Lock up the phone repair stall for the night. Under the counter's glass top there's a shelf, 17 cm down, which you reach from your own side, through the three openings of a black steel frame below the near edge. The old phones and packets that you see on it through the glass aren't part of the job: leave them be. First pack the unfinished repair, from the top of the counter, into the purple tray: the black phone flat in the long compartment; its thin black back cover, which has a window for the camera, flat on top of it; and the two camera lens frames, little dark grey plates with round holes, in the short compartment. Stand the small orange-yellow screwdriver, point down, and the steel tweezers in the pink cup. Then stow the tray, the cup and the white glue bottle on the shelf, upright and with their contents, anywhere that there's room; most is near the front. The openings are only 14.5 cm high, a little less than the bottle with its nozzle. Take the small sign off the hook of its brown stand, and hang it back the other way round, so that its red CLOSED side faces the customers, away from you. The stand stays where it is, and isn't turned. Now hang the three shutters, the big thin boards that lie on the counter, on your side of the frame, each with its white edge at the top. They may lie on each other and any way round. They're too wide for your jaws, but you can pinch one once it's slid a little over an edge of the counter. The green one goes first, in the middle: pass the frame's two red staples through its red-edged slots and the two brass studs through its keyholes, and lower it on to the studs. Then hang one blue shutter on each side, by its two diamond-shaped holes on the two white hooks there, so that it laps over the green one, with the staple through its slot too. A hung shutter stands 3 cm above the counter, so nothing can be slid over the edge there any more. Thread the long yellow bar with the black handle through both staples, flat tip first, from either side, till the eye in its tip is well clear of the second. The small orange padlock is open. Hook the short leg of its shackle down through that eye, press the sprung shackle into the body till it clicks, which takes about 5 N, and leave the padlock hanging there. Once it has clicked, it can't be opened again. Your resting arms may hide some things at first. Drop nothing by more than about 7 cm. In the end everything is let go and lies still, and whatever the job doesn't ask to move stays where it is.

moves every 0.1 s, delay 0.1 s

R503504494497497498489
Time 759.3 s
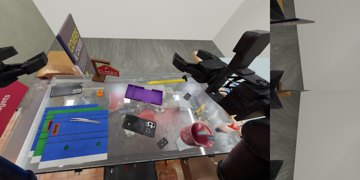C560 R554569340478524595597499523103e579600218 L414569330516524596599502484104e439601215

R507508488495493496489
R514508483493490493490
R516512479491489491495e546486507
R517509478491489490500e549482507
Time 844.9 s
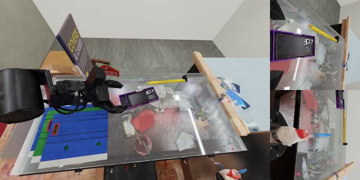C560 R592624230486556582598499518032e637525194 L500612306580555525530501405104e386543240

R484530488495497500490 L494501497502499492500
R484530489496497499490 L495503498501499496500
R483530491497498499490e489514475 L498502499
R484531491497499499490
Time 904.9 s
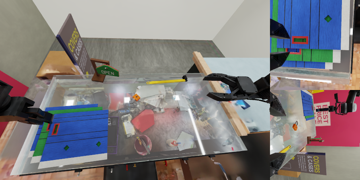C560 R582590312403520516517500599080e638536232 L417613276500600500401500489030e377519218

hold
L501507492
L501512486500501500500
L506510488
L503506495e501487497
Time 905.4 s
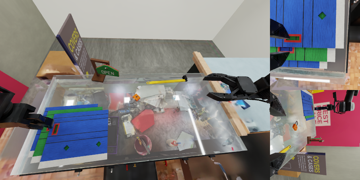C560 R582590312403520516517500599080e638536232 L417617271500600499401500490030e377523215

L498506496
L499508494
L500506495
L500506497
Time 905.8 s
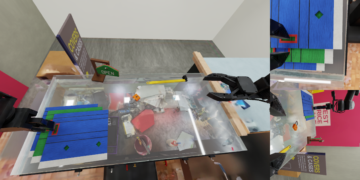C560 R582590312403520516517500599080e638536232 L417620270500600500401500490030e377520214

L500506499
L501507500
L501508500
L501505500
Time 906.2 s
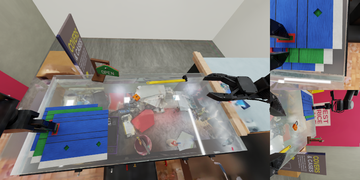C560 R582590312403520516517500599080e638536232 L417622269500600500401500490030e377521214

L501503500500500500490
L501501500500500500490
L501501500500500500481
L500500500500500500484
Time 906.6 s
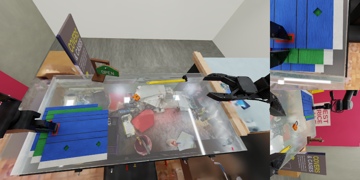C560 R582590312403520516517500599080e638536232 L417623269500600500401500490021e377523214

L500500499500500500488
L500500499500500500491
L500500500500500500491
hold
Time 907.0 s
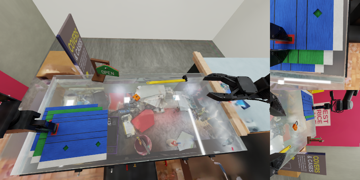C560 R582590312403520516517500599080e638536232 L417623269500600500401500490019e377523214

hold
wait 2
R490497491504500499460 L507490500498499500490
R481494482507500498460 L513479500496498499490
R476493475507499498464 L526480502493497497490
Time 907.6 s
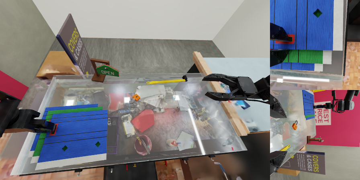C560 R580589310404521518517496598063e639534231 L418620269498600497401498489018e377527214

R475493475507499498482 L534485503491496497490
R475493475507499497493 L548486508490496494490e516565524
R485496484503499498500 L535488512496498494490e509523521
R485495485503500499500 L525487511497498498490
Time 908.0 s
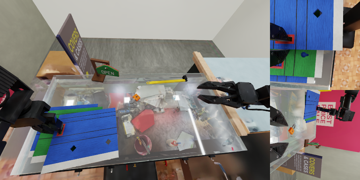C560 R570587301405523519516485598037e640526226 L429615268502599483401499483018e381549218

R479493481506500498500 L529486505492496499490
R475491475506499497500 L539485505490496497490
R485494485503500498500 L521488507495498499490
R485494485503499498500 L521487508496498499490
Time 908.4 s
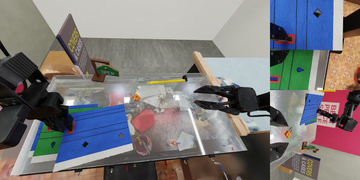C560 R563584295405525521515478596036e640520223 L441610269505596472402499478018e383550228

R479493481505499497500 L529487504491496498490
R475491477506499496500 L536485506490496498490
R485494486504500498500 L521489506495497499490
R485493486504500498500 L522489505495498499490
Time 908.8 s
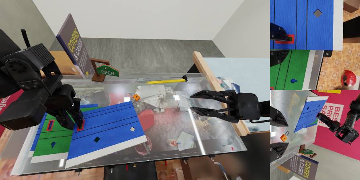C560 R555582288406528522513471595036e639513220 L451606270509592461404498473018e386549239

R479493481505499496500 L529488503491496499490e512496526
R475490477506498496500 L536486504489496498490
R475489478506499497500 L530487505491496498490
R477490479505499497500 L524491503494497499490
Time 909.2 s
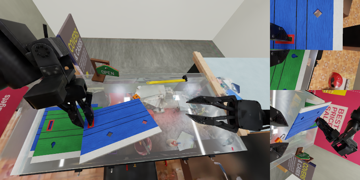C560 R547579280408531523511463592036e638507217 L462601271514585450406496467018e391548247

R481492482504499497500e495483495 L518493502495498499490e508491516
R485493486503499498500e495486497 L514494501496499499490e506487514
R490497491 L506496503
R492497493502499499500 L503497502
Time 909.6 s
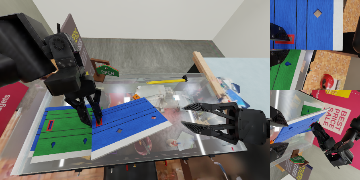C560 R540576274409533524508458590036e636501214 L469599272516582444407495465018e394546253

R492497493503499498500 L502499500
R492496494 Le499485504
R493497495 Le499482505
R494497496502499499500 L497498503
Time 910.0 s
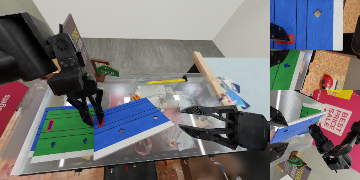C560 R537576271409534524507456589036e635499213 L470599271516581444406495465018e394544254

R495497496 L498498502
R495497496502500499500
R495498496 Le499487503
R497499497 Le500487503
